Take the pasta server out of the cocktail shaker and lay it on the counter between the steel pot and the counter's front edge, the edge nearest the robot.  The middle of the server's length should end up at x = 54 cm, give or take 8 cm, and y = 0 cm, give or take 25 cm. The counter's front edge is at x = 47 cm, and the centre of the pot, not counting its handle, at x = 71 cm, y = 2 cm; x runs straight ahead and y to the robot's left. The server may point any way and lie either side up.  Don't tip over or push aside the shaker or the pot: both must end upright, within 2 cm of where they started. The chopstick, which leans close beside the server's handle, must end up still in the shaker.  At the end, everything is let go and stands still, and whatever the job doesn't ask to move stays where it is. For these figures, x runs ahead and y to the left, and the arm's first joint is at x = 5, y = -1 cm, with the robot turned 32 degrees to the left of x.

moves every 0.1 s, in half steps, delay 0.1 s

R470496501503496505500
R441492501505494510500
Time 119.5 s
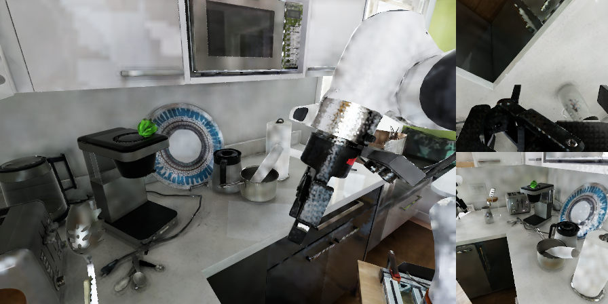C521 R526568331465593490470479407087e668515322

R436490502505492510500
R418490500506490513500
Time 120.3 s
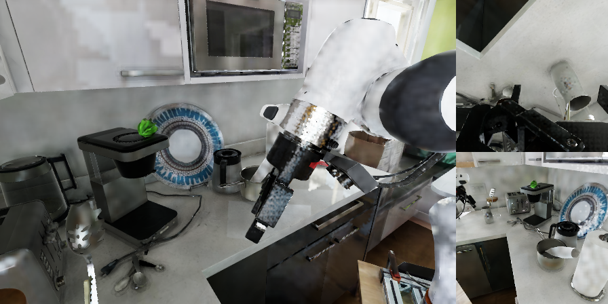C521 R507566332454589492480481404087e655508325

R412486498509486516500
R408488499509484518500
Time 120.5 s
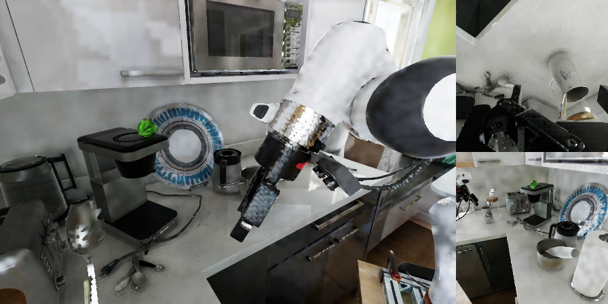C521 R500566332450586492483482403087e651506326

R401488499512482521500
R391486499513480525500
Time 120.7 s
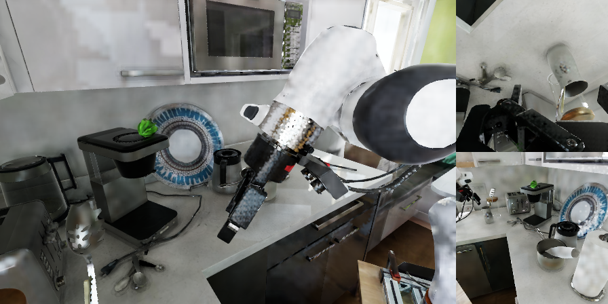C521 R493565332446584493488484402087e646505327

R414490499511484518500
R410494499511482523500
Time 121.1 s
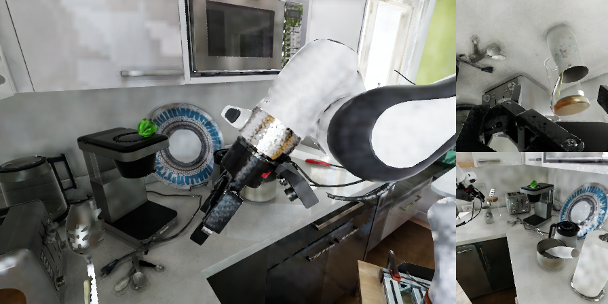C521 R483565333439579493496488401087e639503329

R408504499513478530500
R413506501513476530500
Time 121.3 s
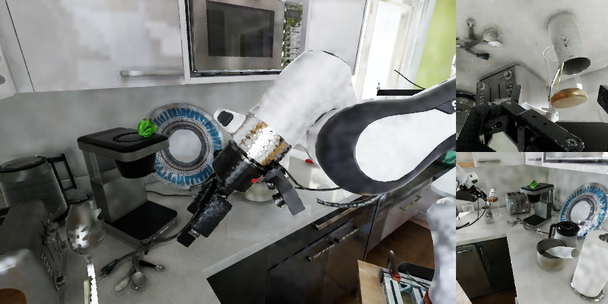C521 R477566333434575493501492400087e634502331

R424506500511478529500
R436510502511480529500
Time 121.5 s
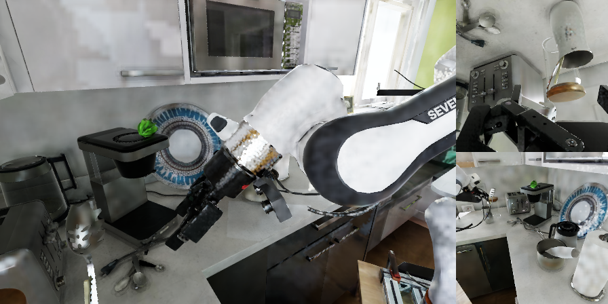C521 R471568332429569491509496400087e629502333

R446510503512482527500
R455508502513482525500
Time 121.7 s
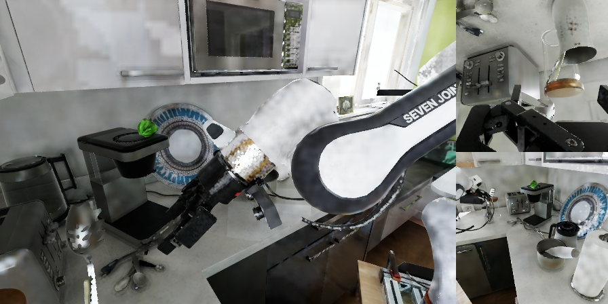C521 R468569332426566489512497401087e626502335

R461506502513486523500
R470498503511490516500
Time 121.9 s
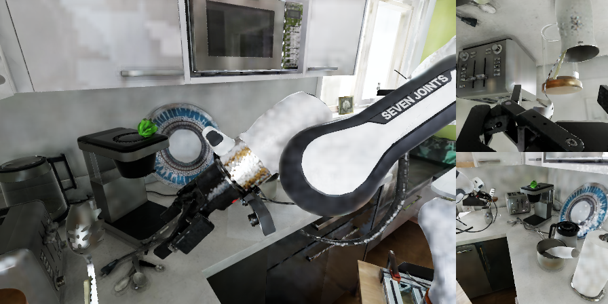C521 R466571332423562487516500401087e623502337

R474498502509490516500
R478498503509490516500
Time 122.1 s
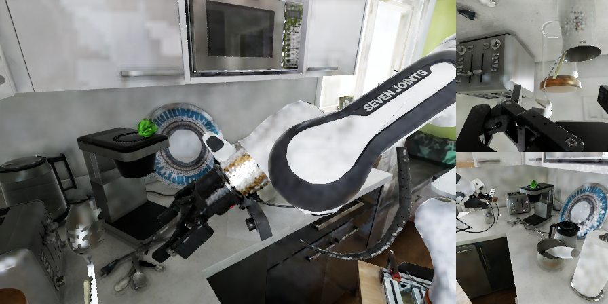C521 R465572332421560486519503402087e620502339

R479502506511490518500
R477502505513490519500
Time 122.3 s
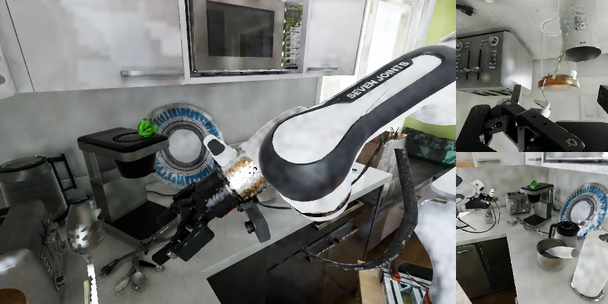C521 R464573332419556484522504403087e618502341

R478498503512494515500
R479492506509496511500
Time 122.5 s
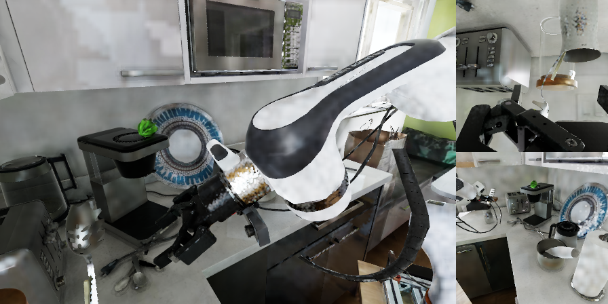C521 R464574332418554483524506403087e617502342

R479488506508500507500
R484488505507500504500
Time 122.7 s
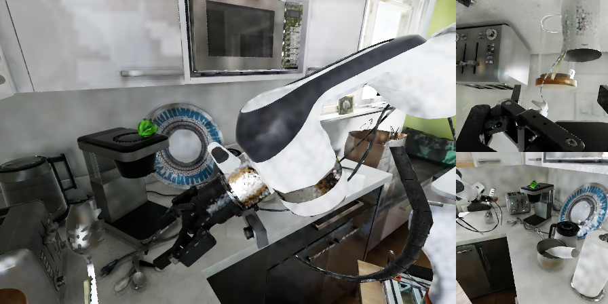C521 R464574332417553483525508403087e616502342

R486488504505500504500
R488490504505502504500
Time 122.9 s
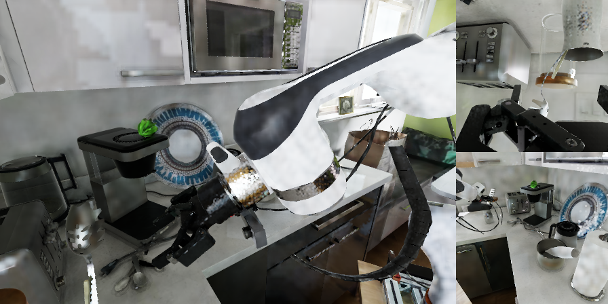C521 R463574332417553483525508404087e615502342

R487490506
R489490507
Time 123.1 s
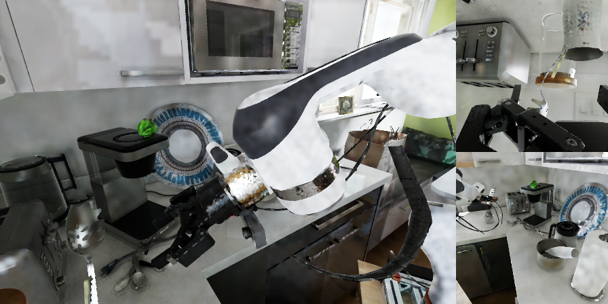C521 R463574332416552483525509404087e615502342

R492494504
R497498503
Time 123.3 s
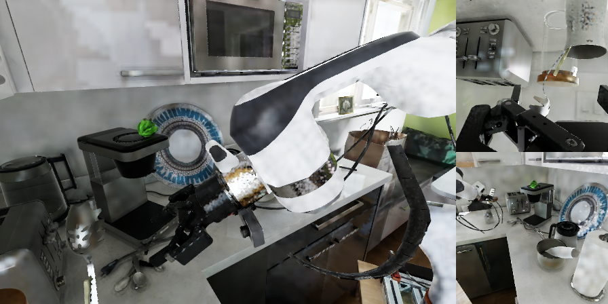C521 R462573333416552484524510404087e614503341

hold
hold
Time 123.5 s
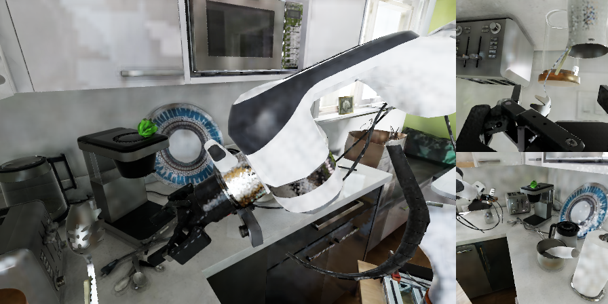C521 R462573333416552485524511404087e614503341

hold
hold
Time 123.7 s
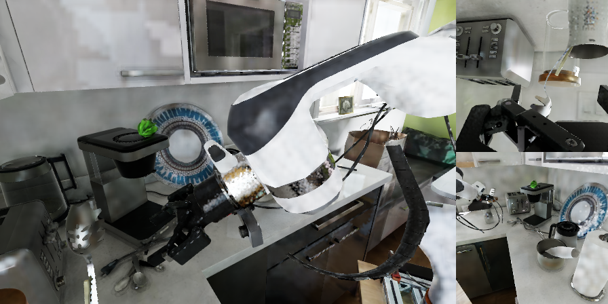C521 R462573333416552485524511403087e614503341

hold
R490506499498498506460
R473504491496496513460
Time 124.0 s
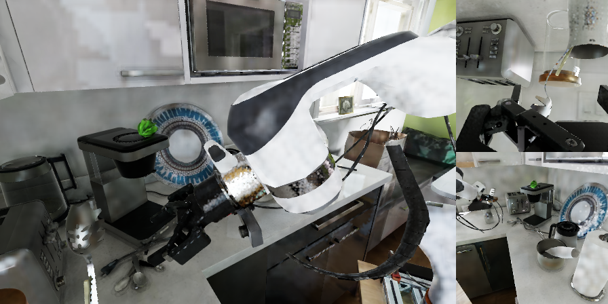C521 R462573333416552485524511403086e614503341

R449508487494494523460
R442502491496494524462
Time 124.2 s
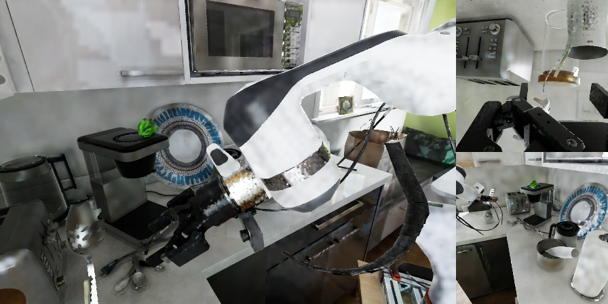C521 R462574331415549484524510403068e613503340

R422504495497494528472
R411508494496496530482
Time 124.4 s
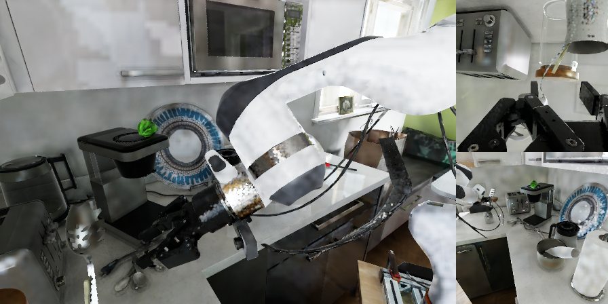C521 R457575330411542482525510404043e609503338

R427508492497496527492
R430512494499496523500
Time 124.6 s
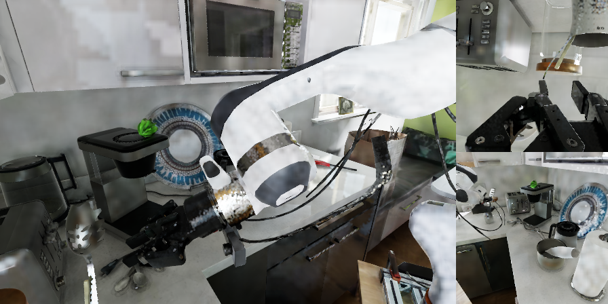C521 R451575329409536480525510404035e606504336

R436510496497496520500
R441506495496496518500
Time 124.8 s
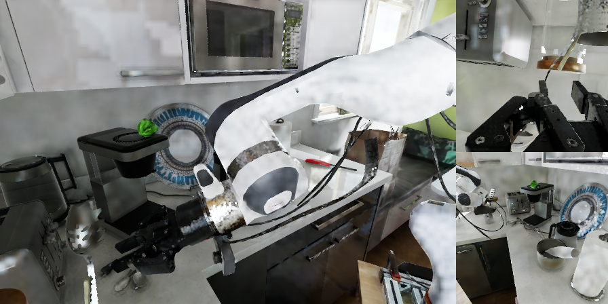C521 R448576328408533480525511404035e603505335

R448506499497498516500
R456504500498498512500
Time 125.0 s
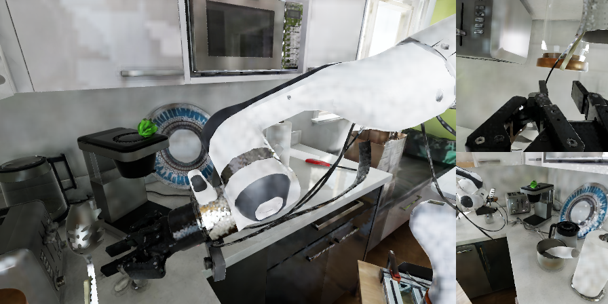C521 R445577327407529479525511404035e600506333

R461502502499500510500
R466500501497500508500
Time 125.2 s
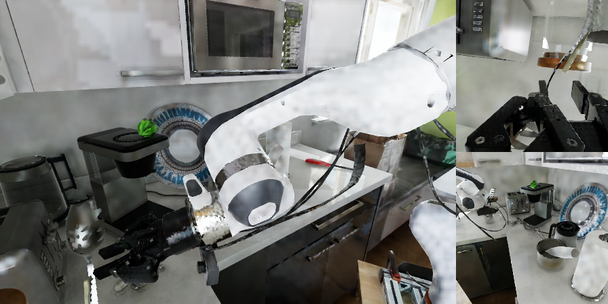C521 R442578327406527479525512404035e597507332

R470500503497498508500
R472500503498498506500
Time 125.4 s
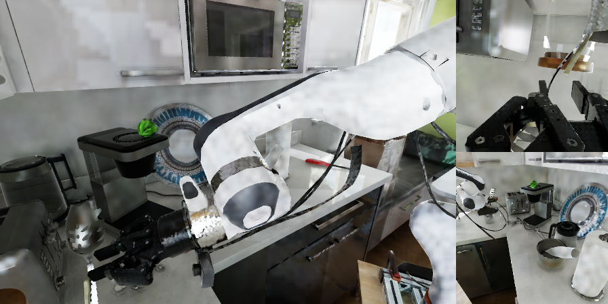C521 R440578326406526479525512404035e596507331

R473502504498498506500
R478500503
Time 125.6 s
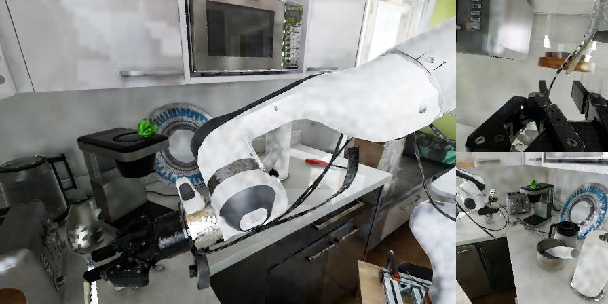C521 R438579326406525479525513404035e594508330

R482500503496500505500
R488498504494500504500
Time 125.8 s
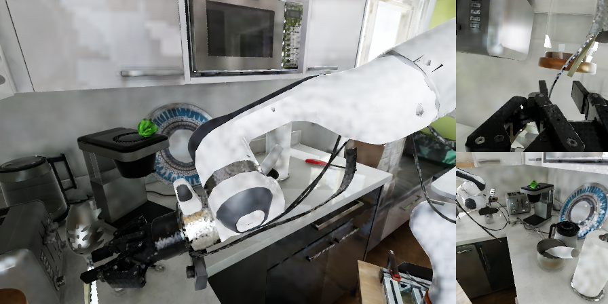C521 R437579326406525479525513404035e593508330

R490498505
R492496506
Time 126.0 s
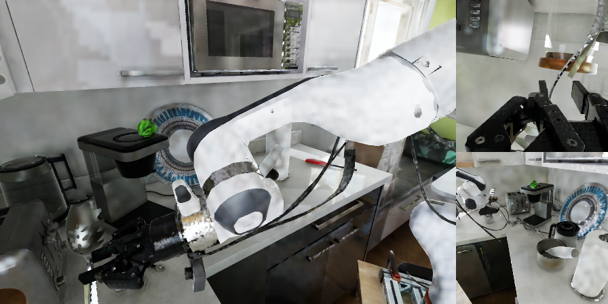C521 R437579326405525479525513404035e593509330

R494496506
R496498507
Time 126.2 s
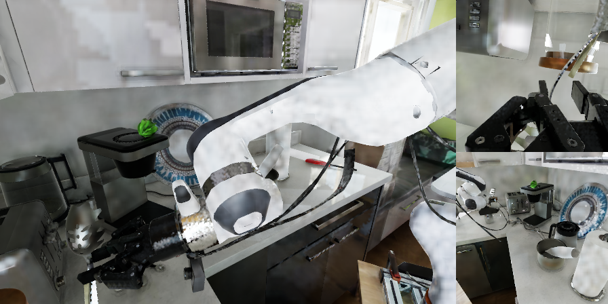C521 R436579326405523479525513404035e593509330

hold
hold
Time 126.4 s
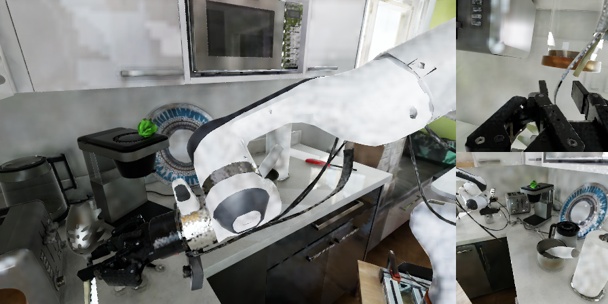C521 R436578327405523479525513404035e592509330

R502502494
R503502492
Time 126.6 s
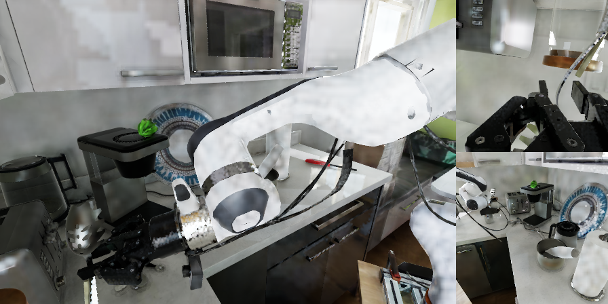C521 R436578327405522479525512404035e592509330

R502500494
hold
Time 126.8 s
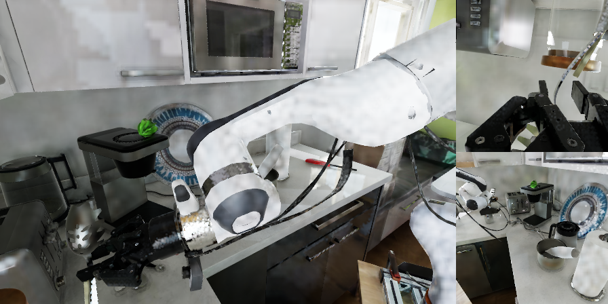C521 R436578326405522478525512404035e592509330

hold
hold
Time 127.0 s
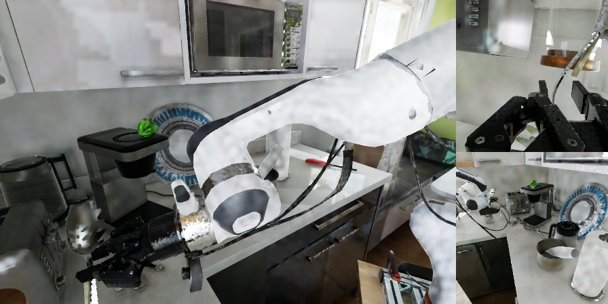C521 R436578326405522478525511404035e592509330

hold
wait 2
R502500501503498499465
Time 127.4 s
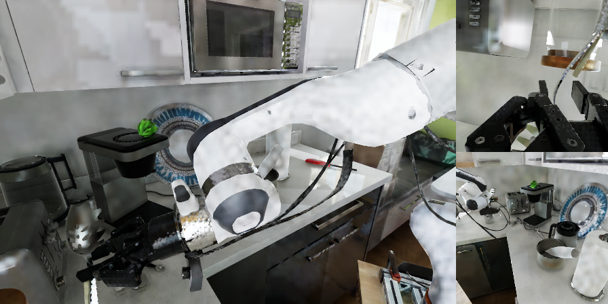C521 R436578327405522478525511404035e592509330

R502500501503498499465
R502500501503498499468
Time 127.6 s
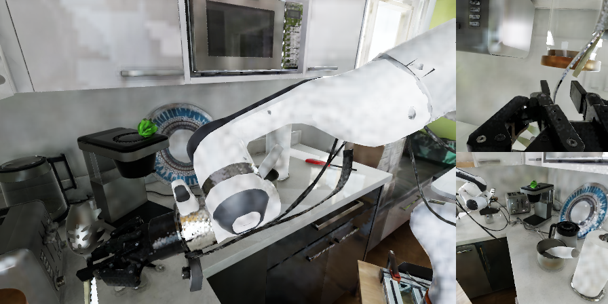C521 R436578327405522478525512404021e592509330

R502500501501500498479
R503500499500500500489
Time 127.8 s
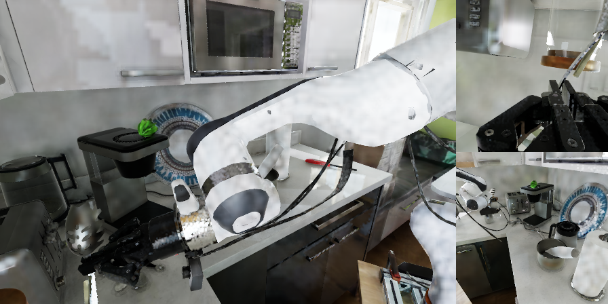C521 R436578327405522478525511404008e592509330

R503502499503500499492
R503502499503500499492
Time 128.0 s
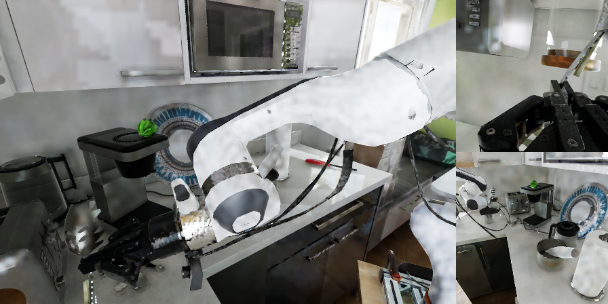C521 R436578327405522478525511404007e592509330

R503502499503500499492
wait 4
R501484503
R501466504
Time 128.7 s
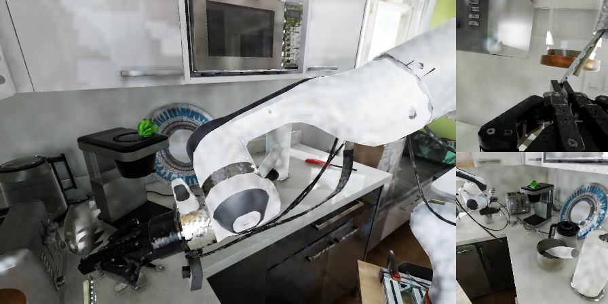C521 R436578326405523478525512404007e592509330

R499430508
R497398514
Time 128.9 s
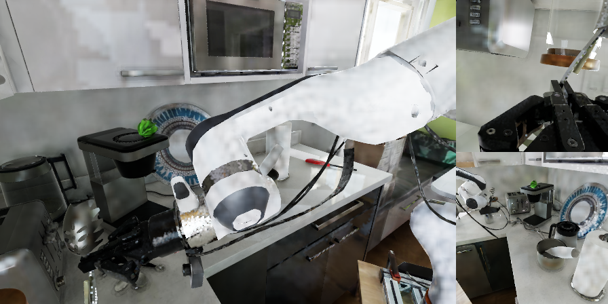C521 R436577327405524478526513404007e593509330

R496362520
R492340523492502504493
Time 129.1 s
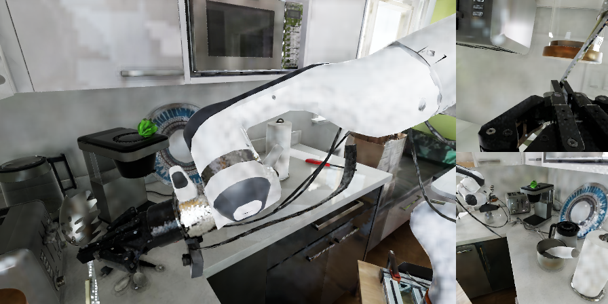C521 R436569328406525478526515405007e595508331

R492330525492502504493
R491330527491502503493
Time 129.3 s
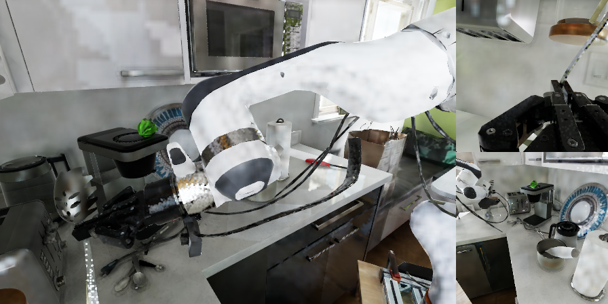C521 R436559329406525478526515405007e598507332

R491336527491502501493
R490342524491500501493
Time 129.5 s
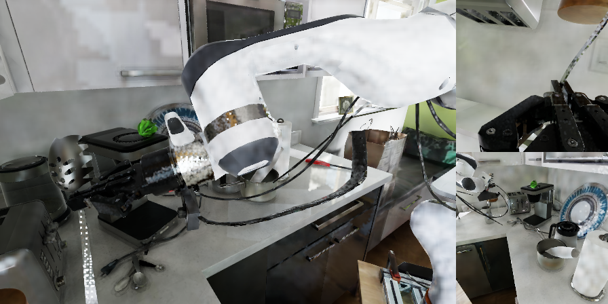C521 R435547332405524478526515405007e600506334

R491356522491500501493
R491370520491500501493
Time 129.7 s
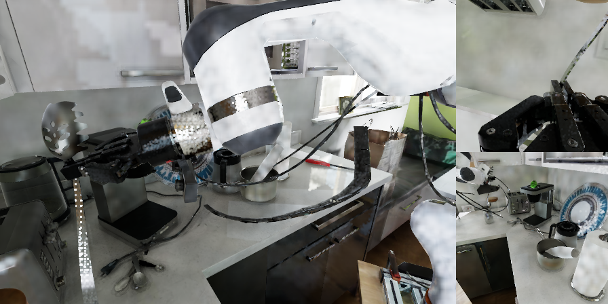C521 R435534334405524478526516405007e602505335

R492418512490500499493
R494460504491500497493
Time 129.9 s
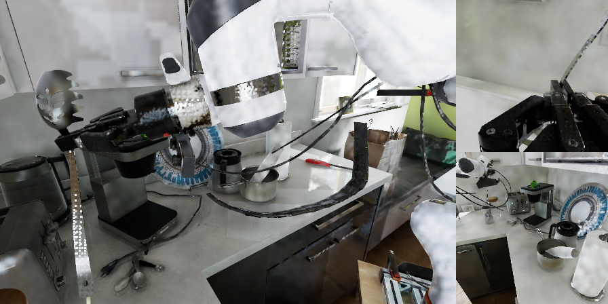C521 R435524336405523479525516405007e604505335

R493492496491500497493
R494506494492500497493
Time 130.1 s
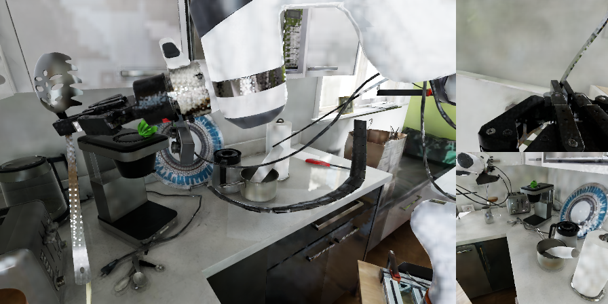C521 R435520337405522479525515404007e604504336

R494508494492500497493
R493508496492500497493
